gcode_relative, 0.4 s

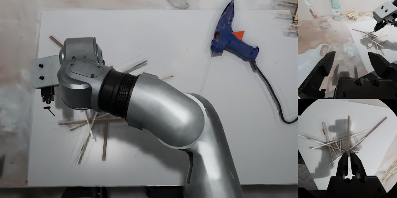R 276 68 82, 0 7 -100, 100 10 1, 5. L 151 283 156, 74 -31 -59, -33 -94 8, 82. Camera 155 -8 688, 15 -7 -99, 3 -100 8

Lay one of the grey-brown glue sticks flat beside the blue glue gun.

T1 G91 G1 X-11.3 Y-61.6 Z-2.0 A3.4 B-0.3 C-4.5 S0.0
